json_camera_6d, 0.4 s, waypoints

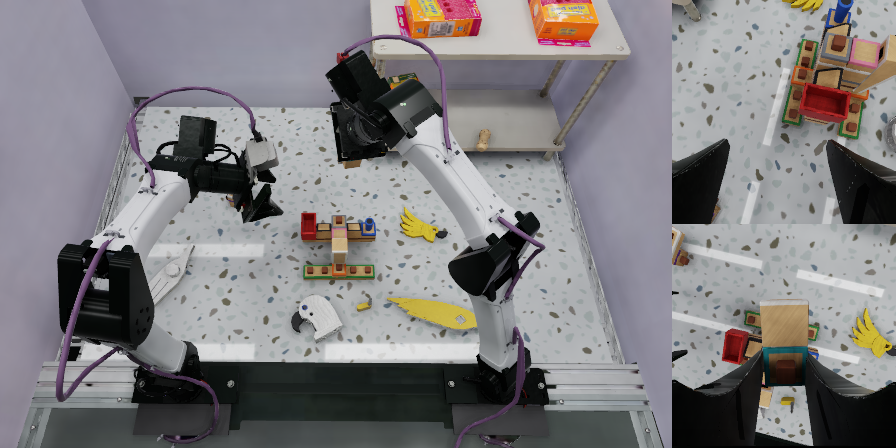R 30 -133 863, -20 -8 98, 97 -15 19, 31. L -125 -59 933, 84 5 55, 25 85 -47, 80. Camera 961, 1 -49 -87
{"right": {"position": [0.030, -0.133, 0.863], "rotation": [-0.134, -0.984, -0.114, 0.970, -0.154, 0.189], "gripper": 0.031}, "left": {"position": [-0.125, -0.059, 0.933], "rotation": [0.487, -0.530, -0.694, 0.253, 0.846, -0.469], "gripper": 0.080}}

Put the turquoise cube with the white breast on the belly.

{"right": {"position": [0.021, -0.087, 0.875], "rotation": [-0.009, -0.999, -0.035, 1.000, -0.009, 0.018], "gripper": 0.000}, "left": {"position": [-0.125, -0.059, 0.933], "rotation": [0.485, -0.529, -0.696, 0.251, 0.847, -0.469], "gripper": 0.081}}
